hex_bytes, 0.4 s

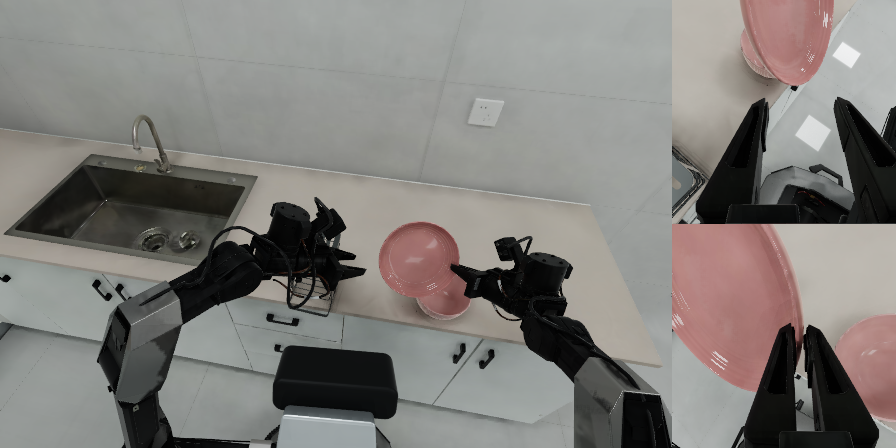R 272 611 439, -53 37 77, 83 40 38, 5. L 50 555 405, 85 45 29, 41 -20 -89, 39. Camera 876, 2 74 68, 100 -2 0

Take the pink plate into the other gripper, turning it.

7DE6857B195484857DFFF80C7FA7FF80080B7FF92D
